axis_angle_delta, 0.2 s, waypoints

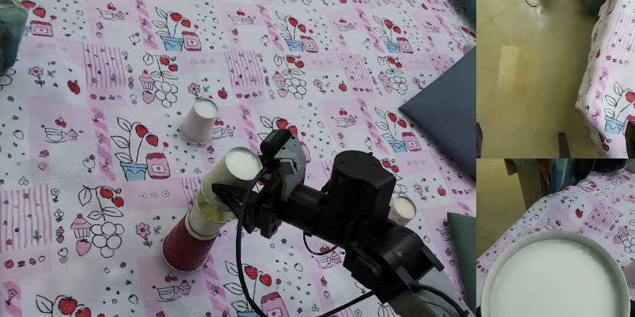R 285 -158 275, 84 36 -41, 40 -91 2, 61. L 269 277 322, 46 1 -89, 3 -100 0, 98. Camera 76 199 846, 32 -53 -79, -50 -80 33

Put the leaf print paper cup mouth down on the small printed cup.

right position: -0.1 0.2 -1.6; rotation: 0.08 0.93 0.36 2.6; gripper: 6.0
left position: 0.0 0.0 0.0; rotation: 0.45 -0.53 -0.72 0.1
